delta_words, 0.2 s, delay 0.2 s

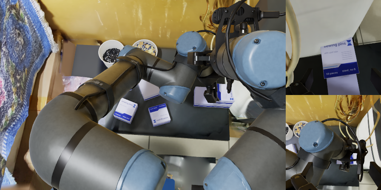R 163 586 290, 3 89 45, 100 -2 -3, 88. L 248 911 330, 46 88 -10, -21 -1 -98, 87. Camera 1028, -3 95 32, 100 3 0

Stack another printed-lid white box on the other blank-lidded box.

L left 33 down 12 away 18 tipaway 1 cw 1 tipleft 1 open 1
